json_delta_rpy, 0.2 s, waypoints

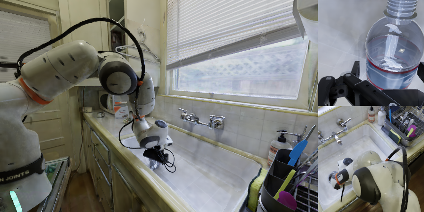R 575 179 30, 10 37 -92, -69 69 21, 84. Camera 240 -533 566, 44 88 -18, 90 -44 0

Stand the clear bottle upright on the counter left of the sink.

{"arm": {"position": {"x": -1.7, "y": -1.2, "z": 2.9}, "rotation": {"roll": -0.1, "pitch": 0.1, "yaw": 0.1}, "grip": 0.95}}
